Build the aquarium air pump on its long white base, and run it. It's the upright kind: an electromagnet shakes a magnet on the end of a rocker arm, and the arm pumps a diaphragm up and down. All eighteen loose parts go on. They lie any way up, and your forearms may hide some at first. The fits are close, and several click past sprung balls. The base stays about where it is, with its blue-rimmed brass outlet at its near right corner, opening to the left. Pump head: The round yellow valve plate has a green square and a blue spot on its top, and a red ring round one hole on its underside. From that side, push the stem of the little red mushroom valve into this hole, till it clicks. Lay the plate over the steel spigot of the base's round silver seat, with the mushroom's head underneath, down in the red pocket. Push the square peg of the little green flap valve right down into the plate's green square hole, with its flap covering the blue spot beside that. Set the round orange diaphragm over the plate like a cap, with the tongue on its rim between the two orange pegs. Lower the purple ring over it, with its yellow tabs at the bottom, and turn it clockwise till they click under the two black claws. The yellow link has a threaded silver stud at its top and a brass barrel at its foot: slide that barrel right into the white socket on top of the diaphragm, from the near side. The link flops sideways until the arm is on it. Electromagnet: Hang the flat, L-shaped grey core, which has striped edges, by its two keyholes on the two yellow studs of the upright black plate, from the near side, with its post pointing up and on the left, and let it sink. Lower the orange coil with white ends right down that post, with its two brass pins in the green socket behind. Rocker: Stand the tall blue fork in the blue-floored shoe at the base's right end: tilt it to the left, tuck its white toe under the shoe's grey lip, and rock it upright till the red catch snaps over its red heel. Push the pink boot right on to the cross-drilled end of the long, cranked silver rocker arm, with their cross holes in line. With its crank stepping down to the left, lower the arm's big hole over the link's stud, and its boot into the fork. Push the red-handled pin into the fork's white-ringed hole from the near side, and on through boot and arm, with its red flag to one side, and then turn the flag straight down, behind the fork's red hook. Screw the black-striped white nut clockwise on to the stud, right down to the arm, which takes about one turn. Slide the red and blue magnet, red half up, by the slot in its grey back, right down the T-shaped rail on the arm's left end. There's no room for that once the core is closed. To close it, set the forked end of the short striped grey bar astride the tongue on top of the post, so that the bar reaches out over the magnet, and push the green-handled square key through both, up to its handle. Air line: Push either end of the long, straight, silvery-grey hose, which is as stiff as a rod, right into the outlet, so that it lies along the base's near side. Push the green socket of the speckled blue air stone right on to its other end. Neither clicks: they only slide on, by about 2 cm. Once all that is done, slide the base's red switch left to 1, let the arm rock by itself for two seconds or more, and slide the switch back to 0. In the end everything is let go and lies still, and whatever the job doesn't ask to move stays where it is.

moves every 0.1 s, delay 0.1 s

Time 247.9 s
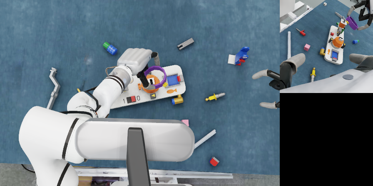C581 R586708282414549486465462586076e620651229 L510725297565570469520523595070e472618249

L497537502512504509490
L497535502510504507490
L499521502506503504490
L498518502505502503490
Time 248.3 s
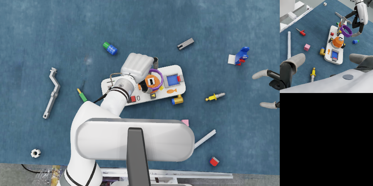C581 R586708282414549486465462586076e620651229 L509739297556580477524511597070e486634251

L499518503506502504490
L498520500505501504490
L500515501504501503490
L501512501503502502490
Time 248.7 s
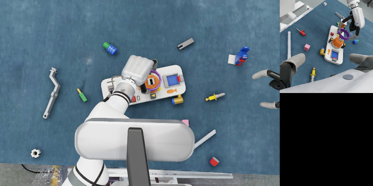C581 R586708282414549486465462586076e620651229 L509746298551584482525505597070e489642251

L500509501503501501490
L499508501503501501490
L500508501
L500508501502501502490
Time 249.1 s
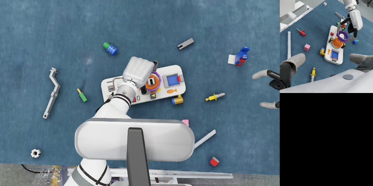C581 R586708282414549486465462586076e620651229 L509750298550585485526502596070e491648251

L499508501503501502490
L500505500
L500502501
hold
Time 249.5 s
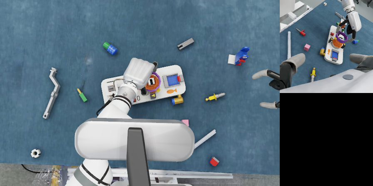C581 R586708282414549486465462586076e620651229 L509752298548586486527500596070e492651251

hold
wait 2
L501503500
L502505501
L502506501
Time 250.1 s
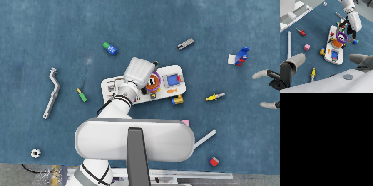C581 R586708282414549486465462586077e620651229 L509753298548587487528499596070e492651251

L501507500
L500509499
L500510499
L500511499
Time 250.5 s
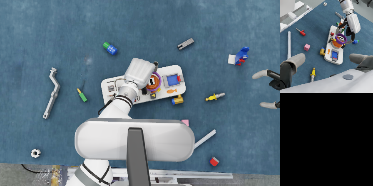C581 R586708282414549486465462586077e620651229 L509755299548587487528499596070e491654251

L500512499
L500512499e492512505
L500510500e491510506
L501508500
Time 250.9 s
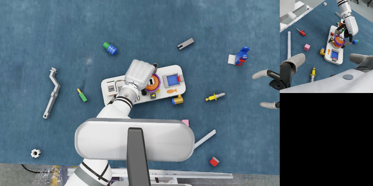C581 R586708282414549486465462586077e620651229 L509760299548587487528499596070e490658252

L501508500
L500508500
L500508500
L500505500e491505505
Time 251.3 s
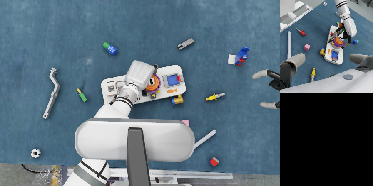C581 R586708282414549486465462586077e620651229 L509763299548587487527500596070e488661253

L500502500500506500490e485503508
L500502500500511499490
L499502500500514500490
L499502500500514501490
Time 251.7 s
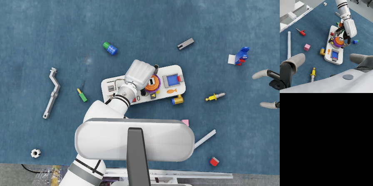C581 R586708282414549486465462586077e620651229 L509763299548586482537499593070e484662255

L499502500500514501490
L500502500500514501490
L500502500500514501490
L500502500500514501490e482501507
